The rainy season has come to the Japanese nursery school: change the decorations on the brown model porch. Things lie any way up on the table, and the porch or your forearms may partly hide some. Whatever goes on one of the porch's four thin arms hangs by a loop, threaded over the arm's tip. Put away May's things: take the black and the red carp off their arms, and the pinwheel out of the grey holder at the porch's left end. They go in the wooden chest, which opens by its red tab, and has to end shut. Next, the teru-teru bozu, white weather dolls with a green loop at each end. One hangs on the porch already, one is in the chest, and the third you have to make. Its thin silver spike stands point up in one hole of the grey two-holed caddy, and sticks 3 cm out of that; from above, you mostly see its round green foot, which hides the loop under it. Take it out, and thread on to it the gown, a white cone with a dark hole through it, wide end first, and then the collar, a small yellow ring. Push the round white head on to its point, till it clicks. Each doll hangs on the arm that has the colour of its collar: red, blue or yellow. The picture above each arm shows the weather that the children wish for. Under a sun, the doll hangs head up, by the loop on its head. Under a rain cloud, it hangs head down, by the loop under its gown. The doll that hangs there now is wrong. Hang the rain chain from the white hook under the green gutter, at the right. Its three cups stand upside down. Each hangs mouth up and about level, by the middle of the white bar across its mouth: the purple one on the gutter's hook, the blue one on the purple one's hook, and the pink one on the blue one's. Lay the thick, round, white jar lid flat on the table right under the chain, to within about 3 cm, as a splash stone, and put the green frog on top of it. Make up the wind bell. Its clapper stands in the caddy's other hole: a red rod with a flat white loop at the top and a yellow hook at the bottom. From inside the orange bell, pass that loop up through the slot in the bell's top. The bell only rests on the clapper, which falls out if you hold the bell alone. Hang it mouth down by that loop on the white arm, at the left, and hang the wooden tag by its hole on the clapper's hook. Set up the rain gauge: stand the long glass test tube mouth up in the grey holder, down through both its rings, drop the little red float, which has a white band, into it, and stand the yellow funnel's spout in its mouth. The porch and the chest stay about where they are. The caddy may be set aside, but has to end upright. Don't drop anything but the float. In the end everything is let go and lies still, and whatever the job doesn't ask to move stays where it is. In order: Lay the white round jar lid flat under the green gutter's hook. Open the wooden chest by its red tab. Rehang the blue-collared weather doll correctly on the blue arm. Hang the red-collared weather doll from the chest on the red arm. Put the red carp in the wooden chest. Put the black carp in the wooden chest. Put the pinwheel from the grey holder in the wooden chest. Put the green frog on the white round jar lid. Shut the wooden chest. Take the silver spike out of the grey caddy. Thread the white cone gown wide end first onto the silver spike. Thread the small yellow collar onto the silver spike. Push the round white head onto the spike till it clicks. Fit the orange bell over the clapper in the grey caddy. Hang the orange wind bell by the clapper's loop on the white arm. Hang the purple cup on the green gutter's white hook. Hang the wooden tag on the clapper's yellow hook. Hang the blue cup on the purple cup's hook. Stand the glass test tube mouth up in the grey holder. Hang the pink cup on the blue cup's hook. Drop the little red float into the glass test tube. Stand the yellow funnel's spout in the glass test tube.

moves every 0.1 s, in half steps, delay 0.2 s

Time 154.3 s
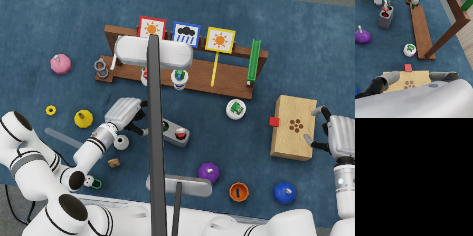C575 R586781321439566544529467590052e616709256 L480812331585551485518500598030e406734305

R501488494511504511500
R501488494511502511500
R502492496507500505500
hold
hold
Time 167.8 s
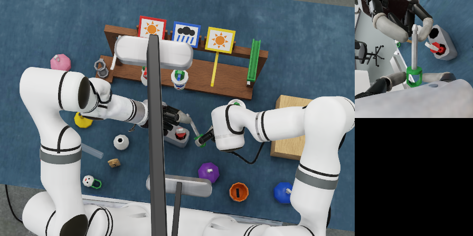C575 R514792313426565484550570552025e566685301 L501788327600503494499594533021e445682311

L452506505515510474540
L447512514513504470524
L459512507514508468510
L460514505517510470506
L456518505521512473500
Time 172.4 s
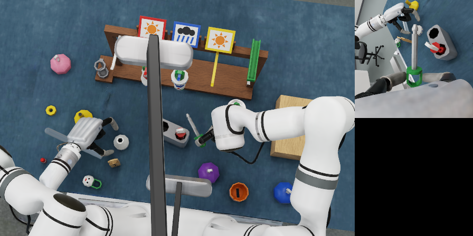C575 R514792313426565484550570552025e566685301 L449832322576564490513500599062e395741288

L510508497
L510508497500500502494
L510510497500500502494
L514508496
L512510499
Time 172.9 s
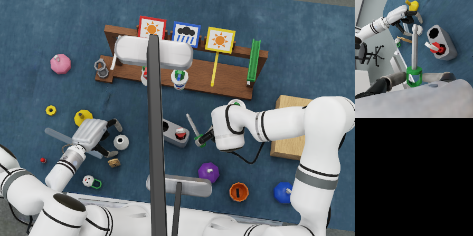C575 R514792313426565484550570552025e566685301 L452834321575565491513500599062e396743288

L510508497
L506504497
hold
L502500500500500500460
L502500498500500500460
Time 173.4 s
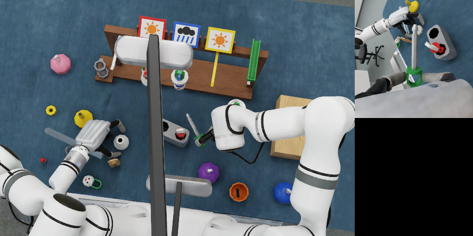C575 R514792313426565484550570552025e566685301 L453835321575565491513500599062e397745288

L502502498500502500460
L504500498500502500460
L502500498500500500460
hold
hold
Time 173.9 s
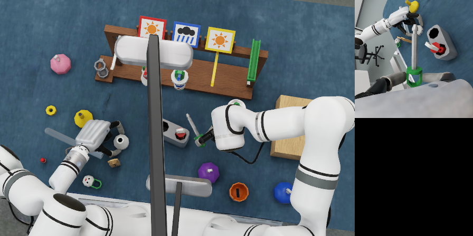C575 R514792313426565484550570552025e565685301 L453835321575565490513500599045e397745288

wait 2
R485494524505510491490
R467486548510520483490
R474490533509514487490
R478496523514502500490
R475500529523496507490
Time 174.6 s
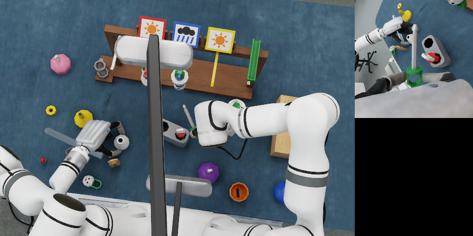C575 R509789319429571494559563551025e558685302 L453835321575565491513500599045e397744288

R476502521524486515490 L500472500
R487506506522480520490 L500442500
R498508500518482518490 L509428509500504496490
R496508498516480518490 L519430510497508494490
R498506500512486513490 L519446508498506496490
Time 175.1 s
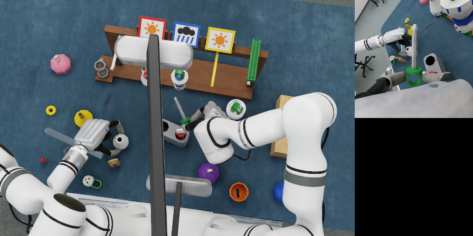C575 R504790324420560500545559567025e559686303 L454826321576564490513500599045e395738290

R500506496509486511490 L525450507497508494490
R498506496512486513490 L533444510497512492490
R500510496512486513490 L538436516497516492490
R500506496507492509490 L525460509498510496490
R502506496507492509490 L525460509498510496490
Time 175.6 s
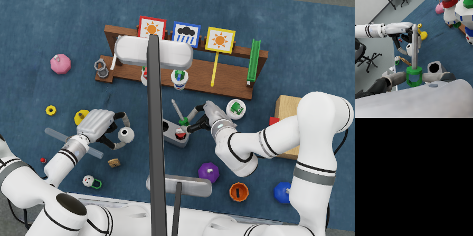C575 R503791324413550496528555579025e568693304 L461812323578559481522503597045e395725297

R500506498510488513490 L533448508495512493490
R500510496512486513490 L538436516499514492490
R498506496507492507490 L525462507500510496490
R499506494507492509490 L525460507497510494490
R500506498510488513490 L533446508495512493490
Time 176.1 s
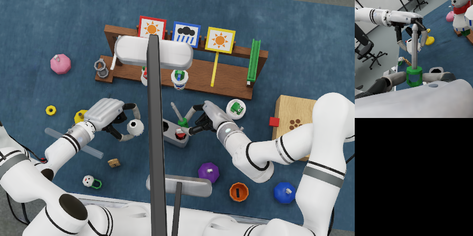C575 R502792323410542492516551584025e578702303 L468801325579555473531503595045e398712302

R499510494510486515490 L540436514499516492490
R498504498507490509490 L525462507500510496490
R500506496507492509490 L523462507500510496490
R498506496510488513490 L533448508495512493490
R501510494510488513490 L538438514497514494490
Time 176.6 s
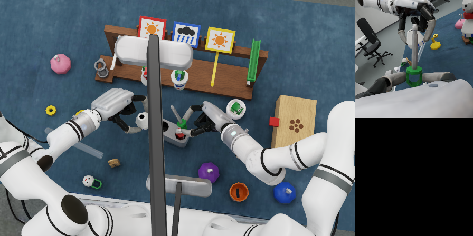C575 R502792323407533486502544590025e588710298 L475789327579548463539506592045e402701304

R500506496507492509490 L523460507500510496490
R500506496505492507490 L519468506500508496490
R498504498505492507490 L521468506498508496490e520470502
R498504498505492507490 L521466508502510498490
R498502498505494507490 L515474504502508498490
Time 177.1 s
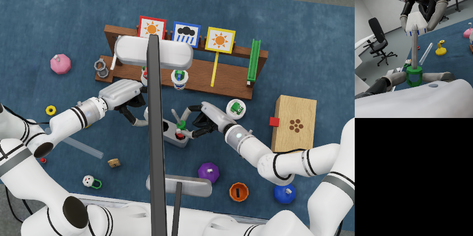C575 R502794323405526480491538592025e596718293 L482778329579543455547506588045e406692304

R500504498505496506490 L511480505
R498502498502496504490 L510482503500504498490
R498500498502496504490 L510484503
R498500500 L508486503500504500490
R500502500502498502490 L508486503
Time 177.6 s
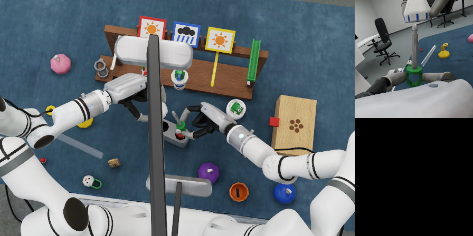C575 R501794322405522476485534593025e599722288 L485773330578541452550506586045e409688304

L506488503502504500490
R498504498507490511490 L504494502
R494506497517482522490
R502512496513486511490
R502512496506494499490
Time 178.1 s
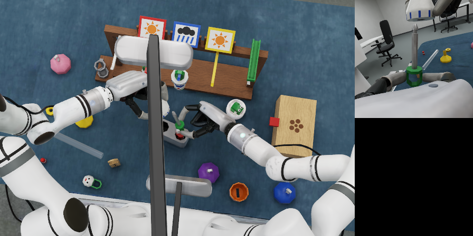C575 R500794323405514472476527593025e602727284 L486772330577541451552506585045e409686304

hold
hold
hold
hold
hold
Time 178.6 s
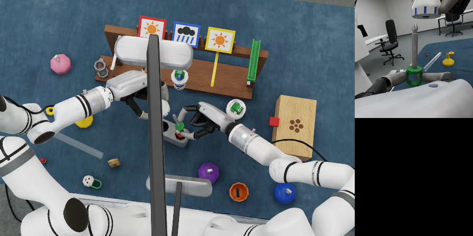C575 R501795322406515470474525593025e604733278 L486771330577541451552505585045e410686304

hold
hold
L515498494498500498490
L529496489498500496490
L538496484497502494490
L539498485497500494490
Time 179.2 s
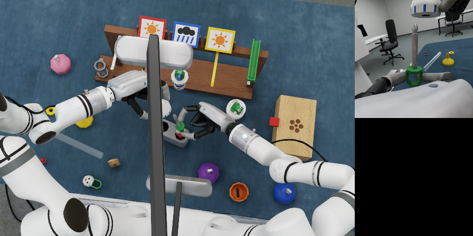C575 R501795322406515470474524593025e604733278 L489771329577540450552505585045e410687305

L525510489
L513522490
L507534493
L509538493
L509540491
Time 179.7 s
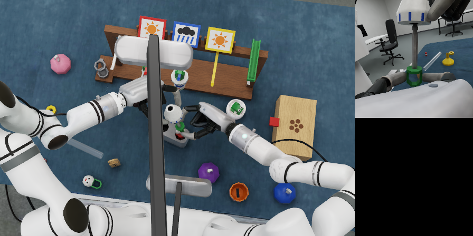C575 R501795322406515470474524593025e604733278 L494775327578538450553505585045e412693308

L509538493
L507532493
L504518496
L504514498
L504516498
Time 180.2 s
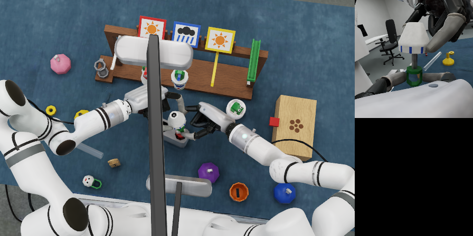C575 R501795322406515470474525593025e604733278 L496783325578538450553505585045e413701311

L504516496
L504514496
L504514496
L504514496
L504514498
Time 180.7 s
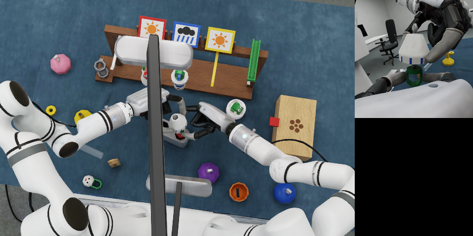C575 R501795322406515470474525593025e605733278 L497786324578538450553505585045e413705312

L502510498
hold
hold
hold
hold
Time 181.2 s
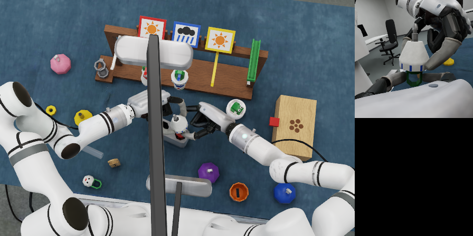C575 R501795322406515470474525593025e605733278 L498788324578538450552505585045e413707313

hold
hold
L500500500500500500520
L500500500500500500520
L500500500500500500515
L500500500500500500505
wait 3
